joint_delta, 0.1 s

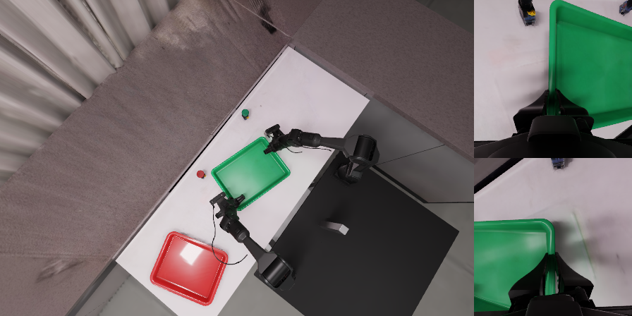R joints 16 104 -66 5 35 34, 386 -163 77, 33 16 -93, -31 -91 -27, 11. L joints -9 106 -68 -29 41 26, 386 169 79, 25 -32 -91, -29 -92 24, 10. Camera 347 167 1273, 11 -15 -98, -80 -60 0

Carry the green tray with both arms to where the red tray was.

R553546438485519530489 L564484551464492564490
